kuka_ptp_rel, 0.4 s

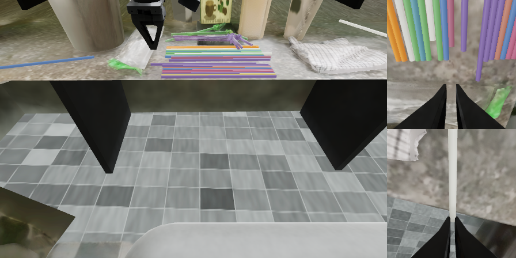R joints -114 50 -105 -57 37 57 -71, 452 -484 54, 9 -19 -98, 41 -89 21, 4. L joints -110 33 -88 -72 27 27 -85, 533 155 38, -1 0 -100, -100 -1 1, 10. Torso joints 280. Base. Camera 63 59 225, 70 0 -72, 0 -100 0

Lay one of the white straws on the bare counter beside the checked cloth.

R: PTP_REL {A1 6.24, A2 -4.02, A3 3.23, A4 10.66, A5 -0.45, A6 3.49, A7 0.90}
R: GRIP(2.3)
L: PTP_REL {A1 -0.67, A2 -0.94, A3 -3.07, A4 1.18, A5 2.50, A6 -0.29, A7 1.81}
L: GRIP(11.7)
SET_base({forward 0.0, left 0.0, turn_left -0.10})
